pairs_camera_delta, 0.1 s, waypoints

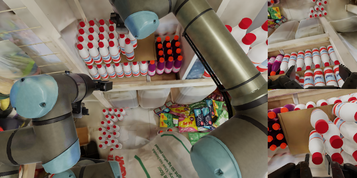R -13 -269 652, 11 2 99, -99 -8 11, 34. L -142 -25 573, 12 -13 98, -99 -9 10, 87. Camera 1252, -7 -36 -93

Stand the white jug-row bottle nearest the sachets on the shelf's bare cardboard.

R: position x=-1 y=+6 z=-24 rotation rx=+0.0 ry=+0.2 rz=+0.5 grip=+1 | L: grip=+1
